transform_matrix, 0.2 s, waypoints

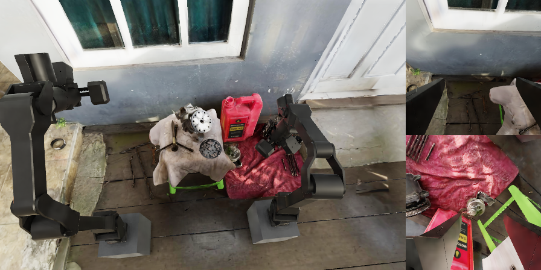R 264 -314 -5, 7 13 -99, -60 80 6, 51. L 349 303 292, 77 0 -63, 1 -100 1, 86. Camera -126 -22 762, 52 -3 -85, -9 -100 -2
right matrix: -0.797 -0.599 0.075 0.264 -0.588 0.799 0.126 -0.314 -0.135 0.057 -0.989 -0.005; gripper: 0.051
left matrix: 0.634 0.012 0.773 0.349 0.018 -1.000 0.000 0.303 0.773 0.014 -0.634 0.292; gripper: 0.086

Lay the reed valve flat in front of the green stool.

right matrix: -0.710 -0.699 0.082 0.256 -0.684 0.713 0.154 -0.261 -0.166 0.053 -0.985 0.029; gripper: 0.056
left matrix: 0.633 0.011 0.774 0.349 0.017 -1.000 0.001 0.303 0.774 0.012 -0.633 0.292
